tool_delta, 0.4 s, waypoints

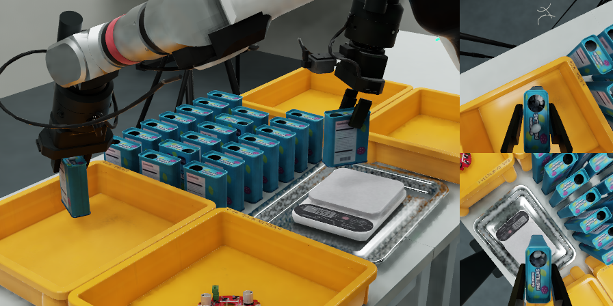R 215 494 1272, -36 93 -11, -30 0 95, 34. L -275 544 1190, -29 76 58, 90 1 44, 34. Camera 668, 0 41 91, 100 0 0

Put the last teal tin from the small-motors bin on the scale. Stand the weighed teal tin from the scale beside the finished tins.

R515538477494500513490 L523504471500500500492
